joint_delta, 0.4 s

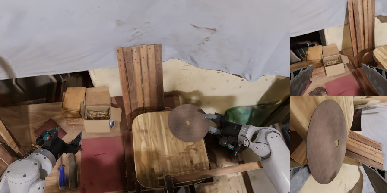R joints 63 17 -66 -109 -14 -44 22, 419 -236 30, 55 77 -34, 19 28 94, 82. L joints 1 26 -28 -136 -117 52 10, 357 293 151, 78 -24 -57, -28 -96 2, 83. Camera 23 35 974, 49 -2 -87, -6 -100 -1

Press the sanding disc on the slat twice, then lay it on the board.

R499499506498507501508461
